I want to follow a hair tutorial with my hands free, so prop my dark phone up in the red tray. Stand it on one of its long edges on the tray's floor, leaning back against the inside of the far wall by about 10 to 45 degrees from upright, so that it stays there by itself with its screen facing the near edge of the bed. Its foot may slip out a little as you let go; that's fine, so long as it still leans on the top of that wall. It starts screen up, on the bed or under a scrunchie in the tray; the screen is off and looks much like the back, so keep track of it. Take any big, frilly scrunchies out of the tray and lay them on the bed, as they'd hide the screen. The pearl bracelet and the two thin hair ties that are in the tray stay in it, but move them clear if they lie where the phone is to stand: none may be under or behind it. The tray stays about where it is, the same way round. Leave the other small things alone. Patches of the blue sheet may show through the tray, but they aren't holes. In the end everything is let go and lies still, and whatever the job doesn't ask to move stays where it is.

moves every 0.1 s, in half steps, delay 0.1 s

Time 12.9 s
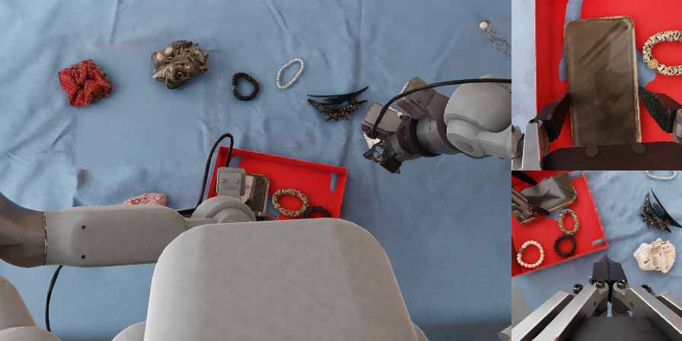C569 R544794368467593518550501587000e625667309 L493833353507595532599497488079e404730313

L502446503
L502420509
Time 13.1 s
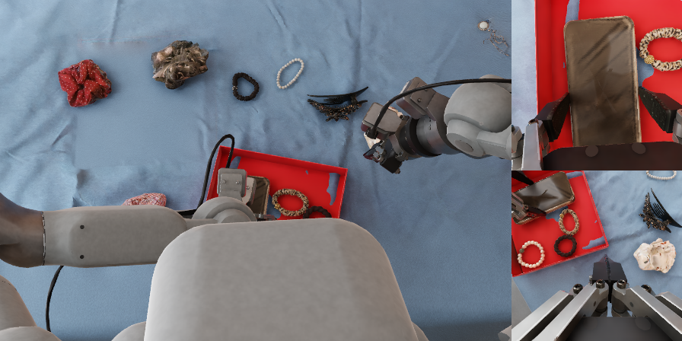C569 R544794368467593518550501587000e625667309 L493830352506595531599497488079e403729314

L506416511
L506426508
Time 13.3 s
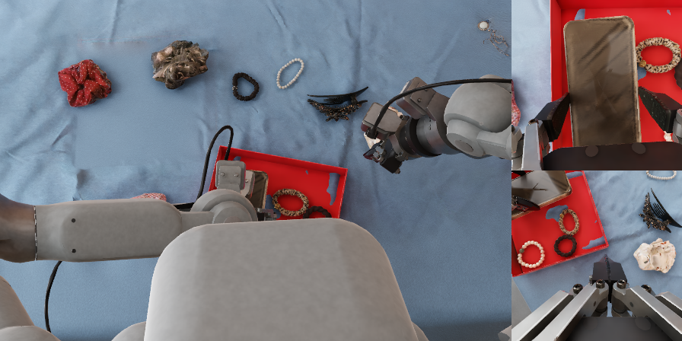C569 R544794368467593518550501587000e625667309 L492822352506595531599498488079e402726315

L503448508
L504464509
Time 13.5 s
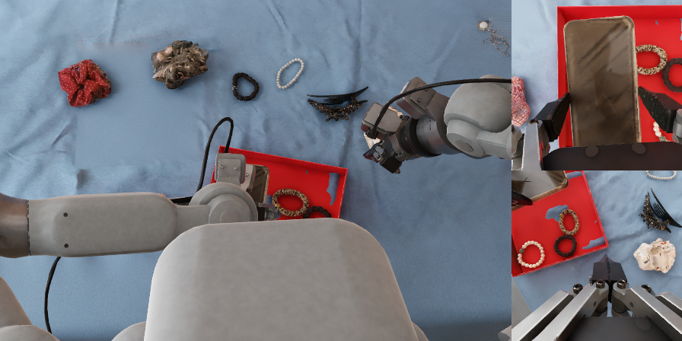C569 R544794368467593518550501587000e625667309 L493816352506595531599497488079e400724315

L502482506
L499492506
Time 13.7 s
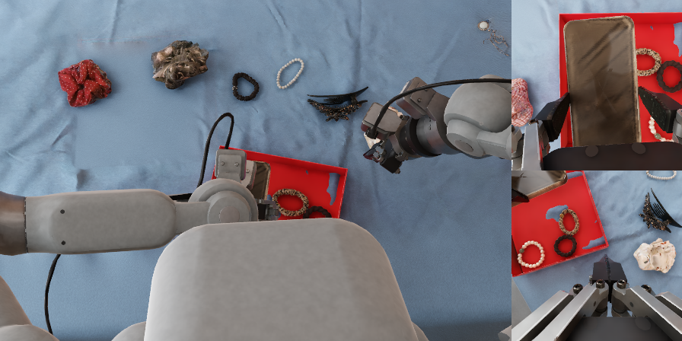C569 R544794368467593518550501587000e625667309 L493814352507595531599497488079e400723316

L499496506
L499496506
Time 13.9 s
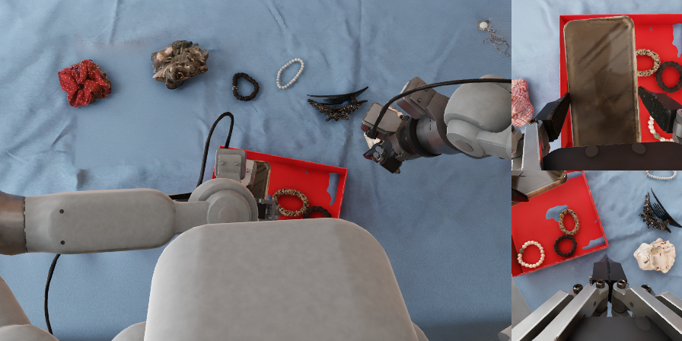C569 R544794368467593518550501587000e625667309 L493813352507595531599497488079e400723316

L501496504
L501496504
L501496504
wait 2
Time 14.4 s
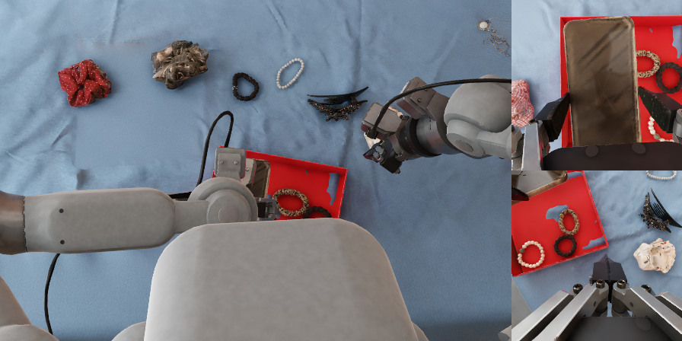C569 R544794368467593518550501587000e625667309 L493813353507595532599497488079e400723316

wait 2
R495496506497496500540 L502500503504506502490
R490490510494494502540 L503498508509512506490
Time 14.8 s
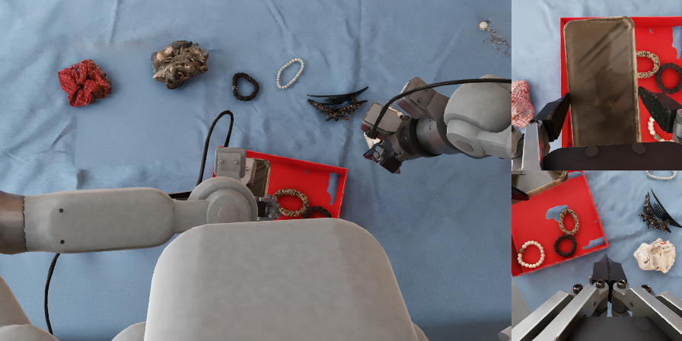C569 R544794368467593518549501587004e625667309 L493813353507594532599497487079e400723316

R488486517492494503536 L510498513517526512490
R488488517492496503516e473476528 L517498515523536517490
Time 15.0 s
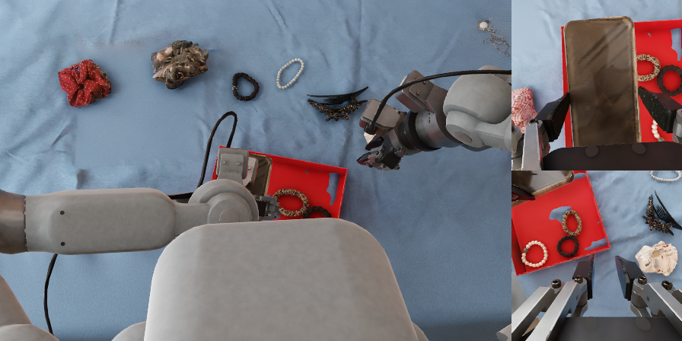C569 R543793368466593514547504588033e623666311 L493812355506593537598501481079e401722317

R481480525488492504505e460472540 L518498517526540521490
R481476527482486506500 L516498518527542522490
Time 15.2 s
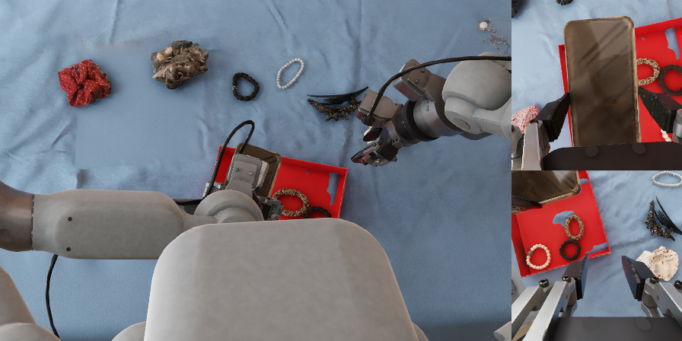C569 R540792370463593510545509589043e620664314 L495811358506589545594510469079e403721319

R477472543482486509500 L515496519529542521490
R474470545482488509500 L516498518529542521490
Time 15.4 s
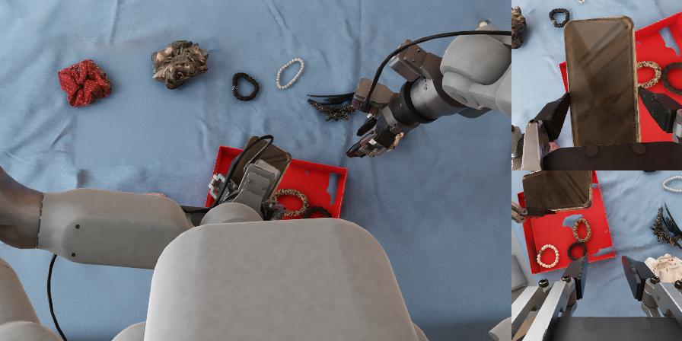C569 R538789372460592500539517590043e616662319 L497810361506584554587521456079e405720321

R473476541482488506500 L515500516527542522490
R473478538482488506500e434500555 L515500519527542522490
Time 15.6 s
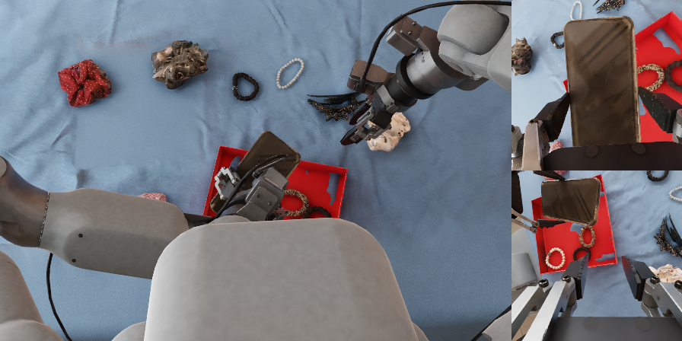C569 R535785375457590491534525591043e610662324 L499809363509578561578533446079e407718323

R473482533483488508500e435508550 L511500522528540524490
R480488533484490505500 L511500522530540523490
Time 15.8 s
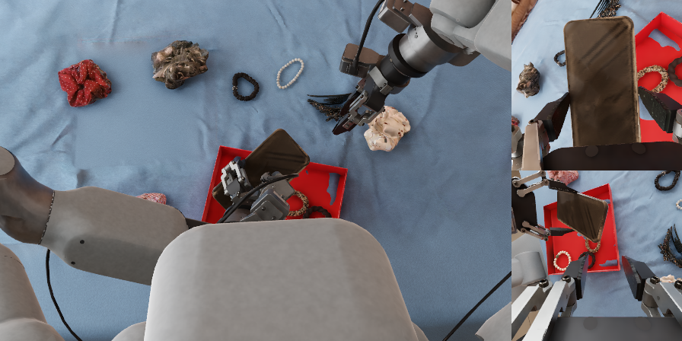C569 R531783378455588483528532590043e603662329 L501808366513572568566545439079e408716325

R479496526485492504500 L513500520529542521490
R474498522489492506500 L509502521528540524490
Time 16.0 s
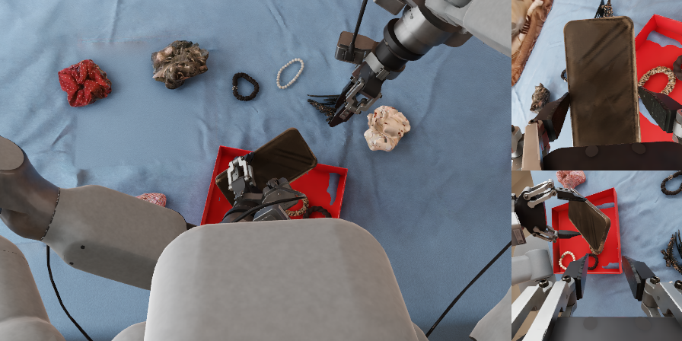C569 R529781381454586476524538589043e598664334 L503807368519566573553556436079e410714328

R476510511492496503500 L509500526528540524490e534456535
R480520503496498501500 L511498524530542523490e538452534
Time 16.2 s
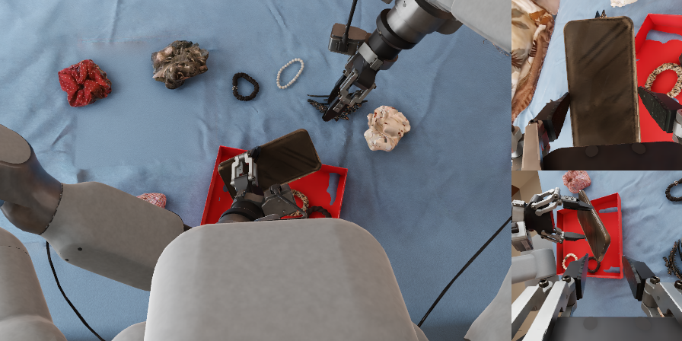C569 R527781382454584472521542588043e593666337 L505807370525560576538566436079e413710330

R478522494494498502500 L509496528531542524490
R477520493495498504500 L507500525528540524490
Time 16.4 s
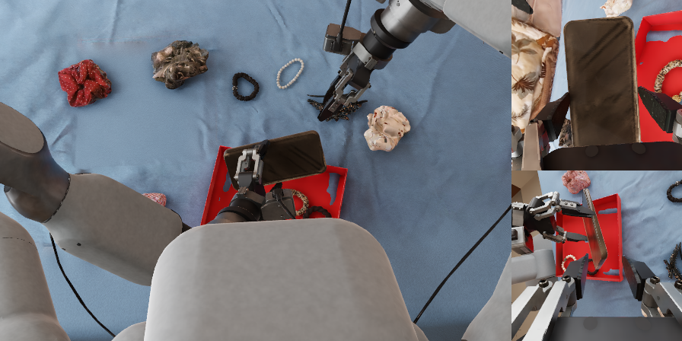C569 R525783382454583470521543588043e591668338 L507806372533553578523576439079e416705334

R482518493 L508498524526536521490
R487516492 L505500524525532519490
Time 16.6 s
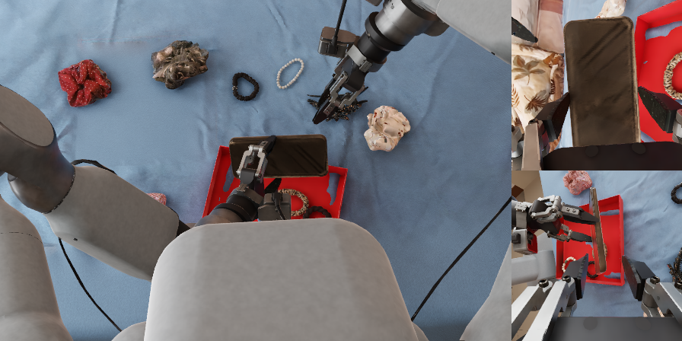C569 R523785382453583469520544587043e590670339 L509805375541548578508583445079e420702336

R488516494 L502502516517522512490
R488514494 L498502511510512507490e501496502
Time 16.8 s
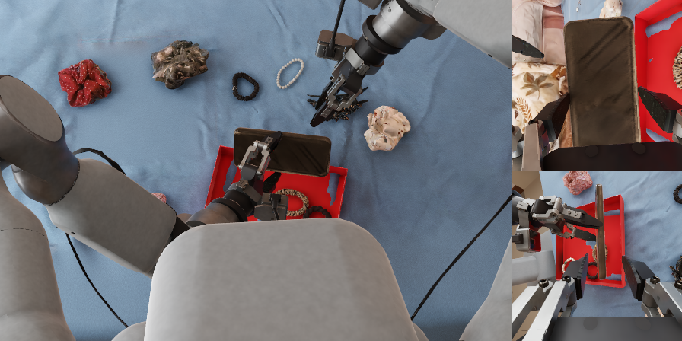C569 R522786382453582469520545587043e589671339 L510805376546544577498587451079e422699337

R491508494 L499502506505506504490e496502498
R493504498 L495502504
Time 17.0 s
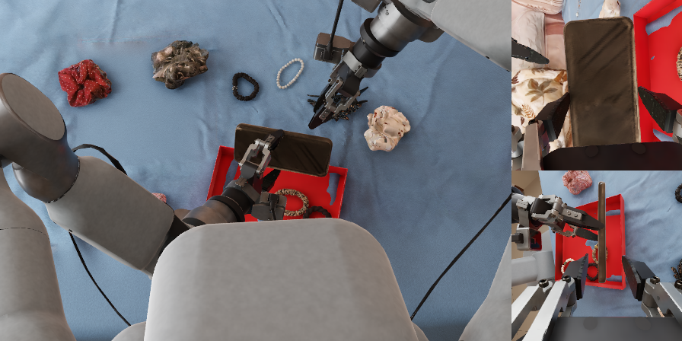C569 R522788381453582469520545587043e589672340 L510805377548543576494589454079e422699338

R495502496
R495502496
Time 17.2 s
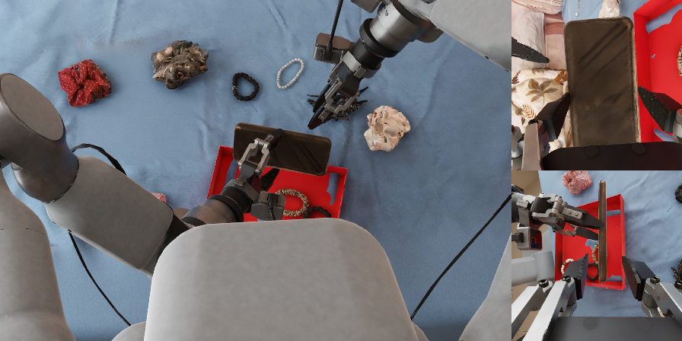C569 R522788381453582469520545587043e589672340 L510805378548543576494589454079e422699338

R495502496
R495502496
R495500496
R496500498
hold
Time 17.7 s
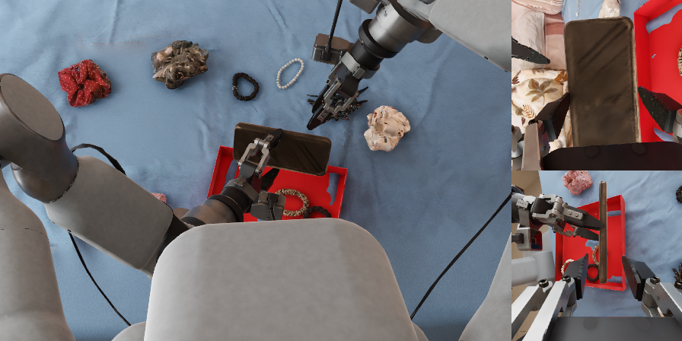C569 R521788381453582468520545587043e589672340 L510805378548543576494589454079e422699338

hold
hold
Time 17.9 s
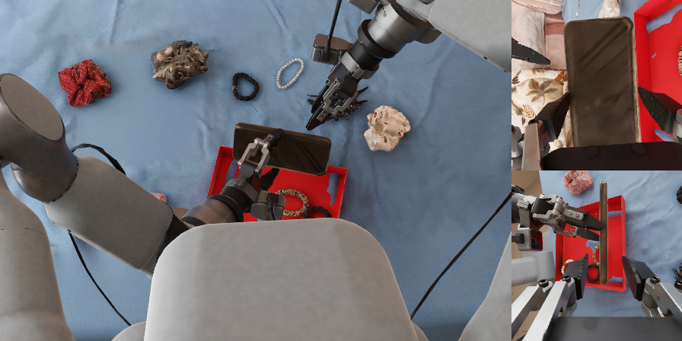C569 R521788381453582468519545587043e589672340 L510805378548543576494589454079e422699338

hold
R495510496
R488522491
R481536485497498500500
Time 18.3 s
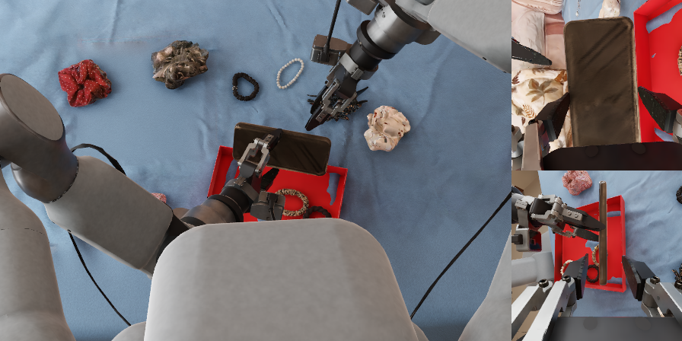C569 R520789381453582469520544587043e588673340 L510805378548543576494589454079e422699338

R474542482
R476540485
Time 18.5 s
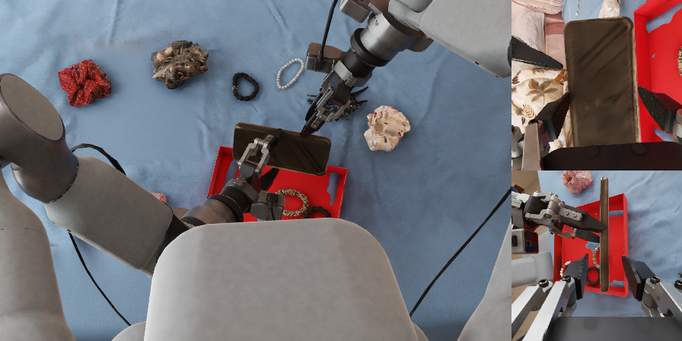C569 R518793379453582467519545587043e587675341 L510805378548543576494589454079e422699338

R482532489497500500500
R490520493
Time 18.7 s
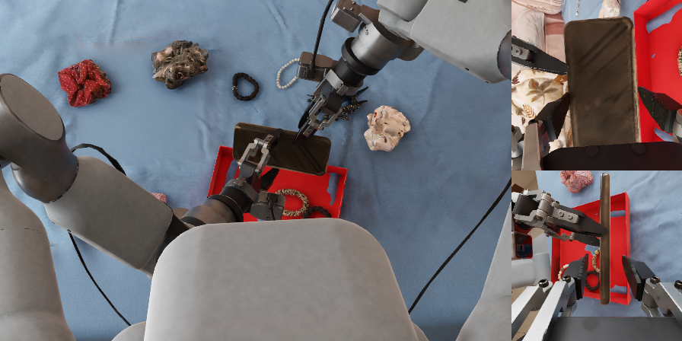C569 R516797377453582467519546587043e585678342 L510805378548543576494589454079e422699338

R493514498
R498506501
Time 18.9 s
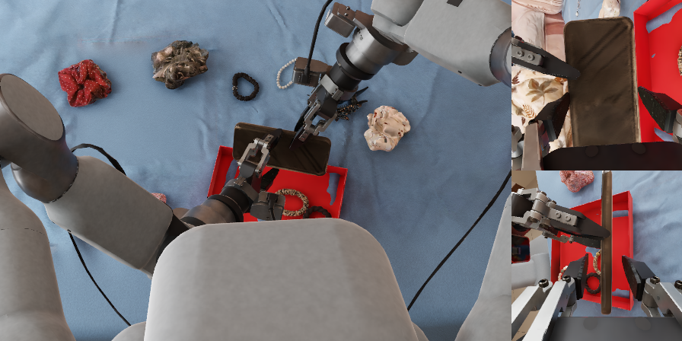C569 R514799376453582466519547586043e584679342 L510805378548543576494589454079e422699338

hold
hold
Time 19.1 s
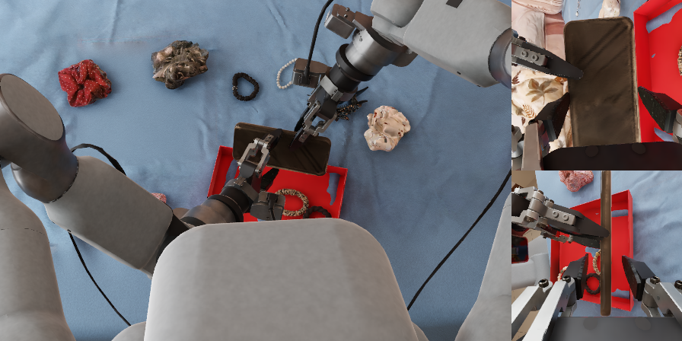C569 R514799376453582466519547586043e584680342 L510805378548543576494589454079e422699338

hold
R501500502500500500460
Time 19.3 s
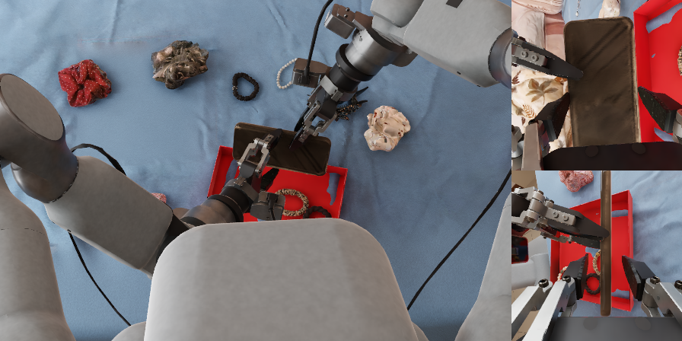C569 R514799376453582466519547586043e584680342 L510805378548543576494589454079e422699338

R501500502500500500460
R501500502500500500469
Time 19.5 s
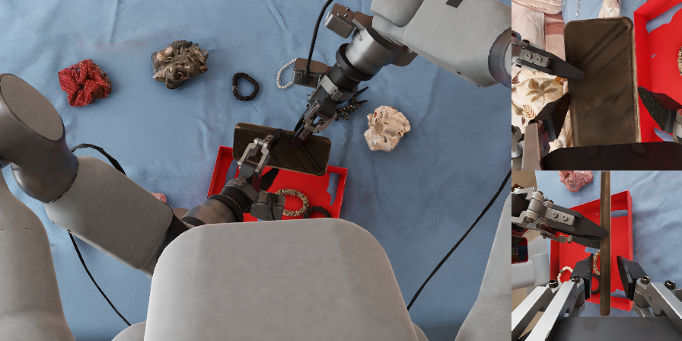C569 R514799377453582466519547586021e584680342 L510805378548543576494589454079e422699338

R500500500500500500489
R500500500500500500490
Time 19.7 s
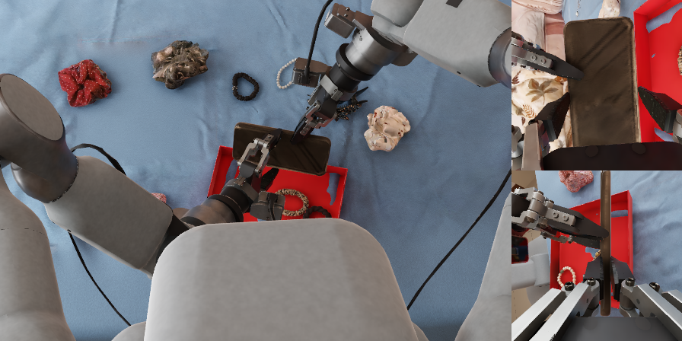C569 R514799377453582466519547586011e584680342 L510805378548543576494589454079e422699338

R500500500500500500490
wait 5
L500500500500500500522
L499500498500500500522
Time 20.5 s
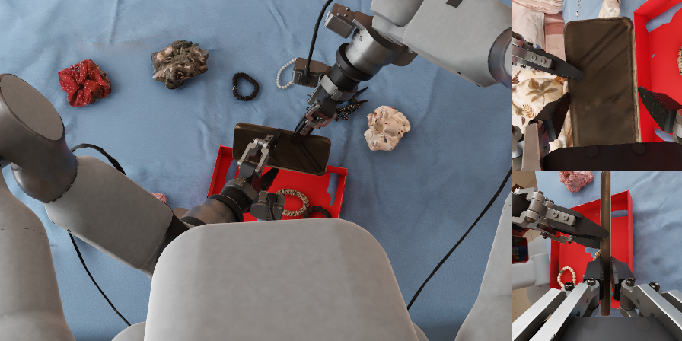C569 R514799377453582466519547586011e584680342 L510805378548543576494589454079e422699338

L493494488500500500519
L485488477498500501507
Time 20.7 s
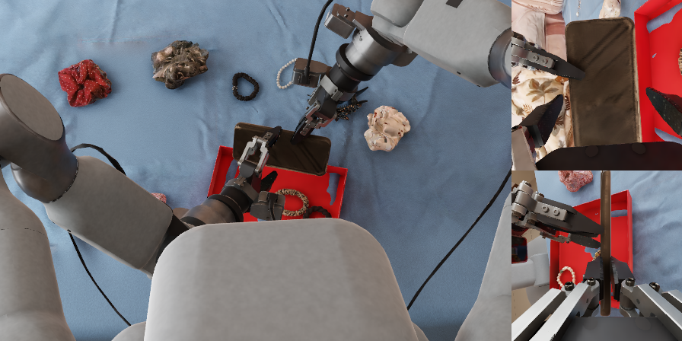C569 R514800377453582466519547586011e584680342 L510805377548542577494589455097e422699338

L462476456
L442462444
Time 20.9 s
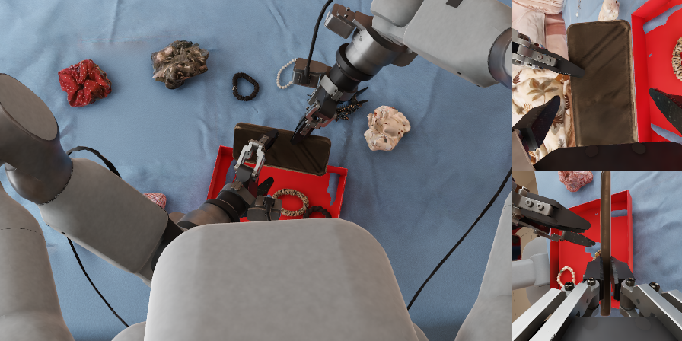C569 R514800377453582466519547586011e584680342 L508803374548543576494589454100e419697337

R501506504507500500490 L433466445
R502514506516500498490 L437470457
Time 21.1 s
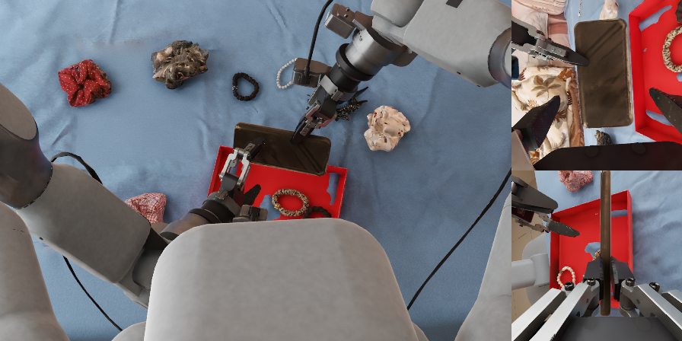C569 R514800377453582467519546587011e584680342 L501799369548543576494589454100e414694335

R502522506523500497490 L453478475
R499528506528498497490 L469488483
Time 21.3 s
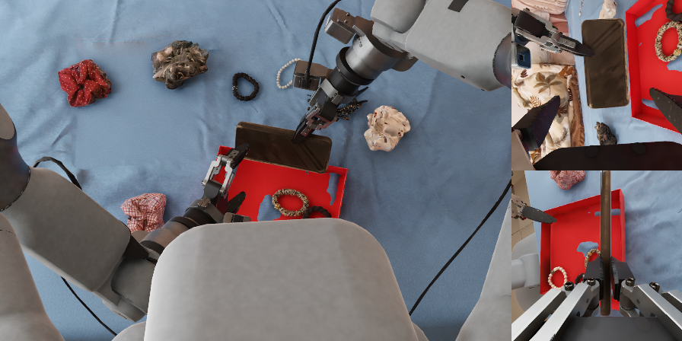C569 R515803379455585474520539590011e586679341 L495796365548543576494589454100e410691334

R498536497519498498490 L488494491
R496542491510498500490 L495500496
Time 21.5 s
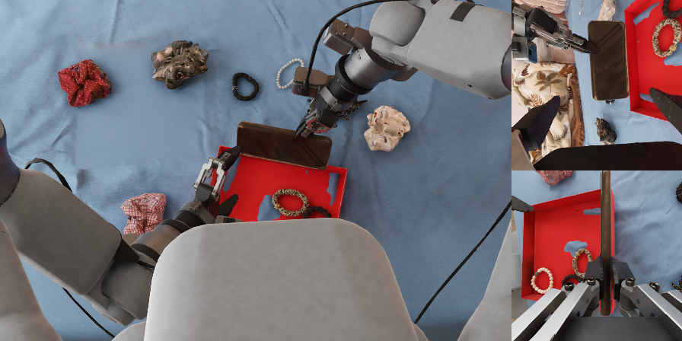C569 R515806380456588482520529593011e588678341 L493795364548543576494589454100e408689333

R501544492 Le517494509
R503540490e502534499 Le518494511
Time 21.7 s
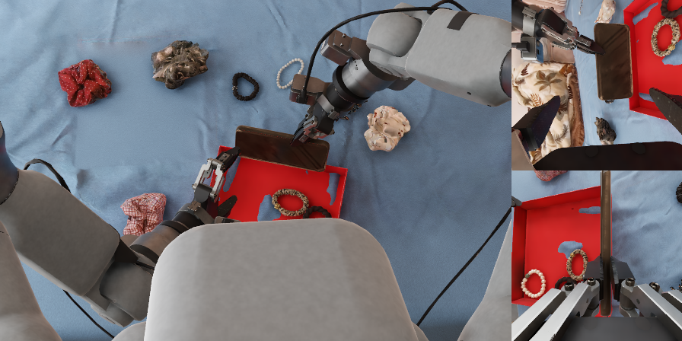C569 R515810379456588484520527594011e588680341 L493795364548543576494589454100e409689333

R500530497e502530499
R498520501
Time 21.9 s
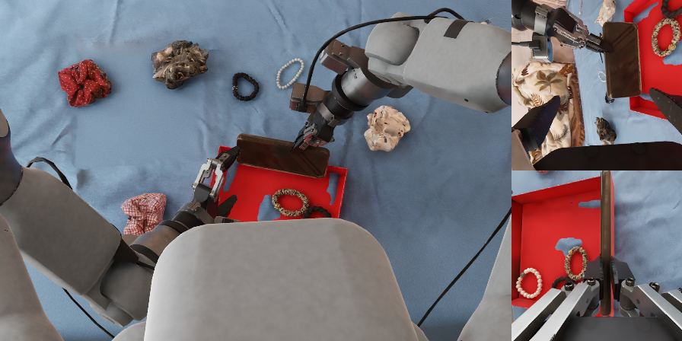C569 R515814378456588484519527594011e588683341 L493795364548543576494589454100e410688334

R501512504
R501510504
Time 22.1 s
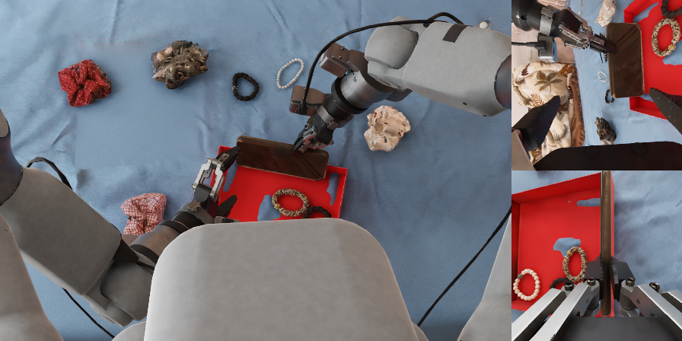C569 R515816378456588484520527594011e588685341 L493795364548543576494589454100e410688334

R498506501
hold
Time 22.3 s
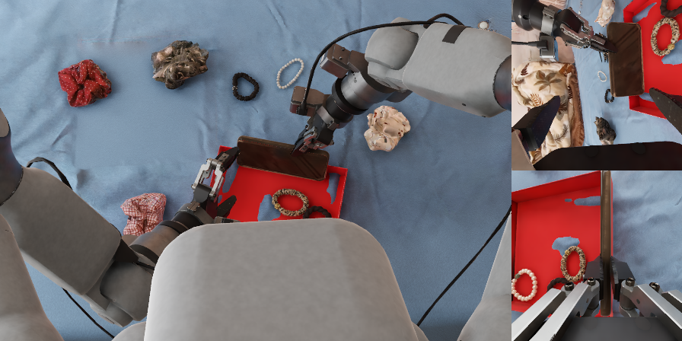C569 R515817378456588484520527594011e588685341 L493795364548543576494588454100e410688334

hold
hold
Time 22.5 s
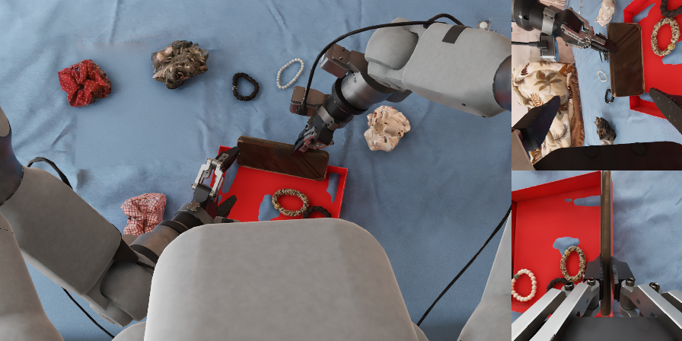C569 R515817378456588484520527594011e588685341 L493795364548543576494588454100e410688334

hold
R498500501500500500540
R498498501500500500540
R507490502500500500540
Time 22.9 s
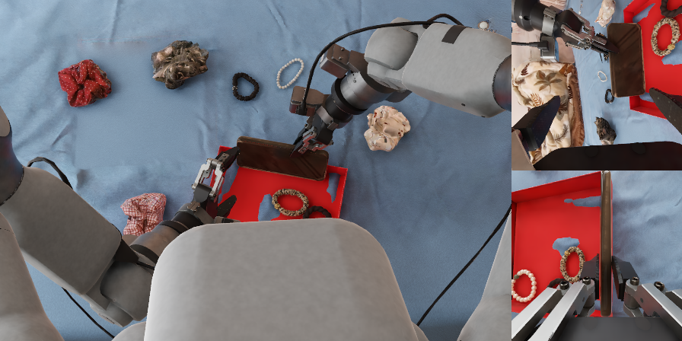C569 R515817379456588484520527594027e588685341 L493795364548543576494588454100e410688334

R511484504500500500540
R519466505500500500540
